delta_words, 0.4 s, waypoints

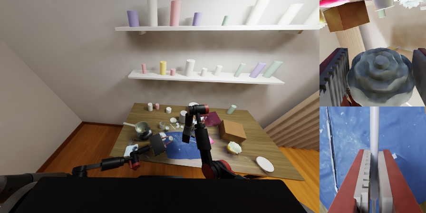R 196 638 318, 13 99 -5, -39 0 -92, 4. L 75 689 344, 91 6 40, -38 -24 89, 39. Base. Camera 784, -1 69 73, 100 1 0

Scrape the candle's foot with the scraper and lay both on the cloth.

R left 9 down 2 away 3 tipaway 0 close 4 L right 8 up 5 away 3 tipnear 4 tipright 4 close 39 B500500500
